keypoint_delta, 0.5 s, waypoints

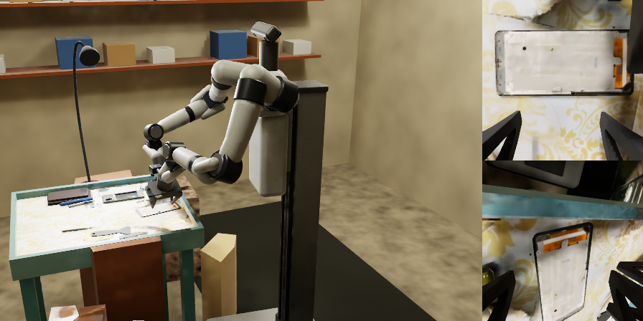R -278 765 1746, 25 86 -44, 43 -51 -75, 81. L -283 764 1644, -20 91 36, 88 0 48, 70. Base. Camera 812, 0 34 94, 100 0 0

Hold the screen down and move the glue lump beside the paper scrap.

R498498502498503503501498495 L497498501502498505495498499 B500500500
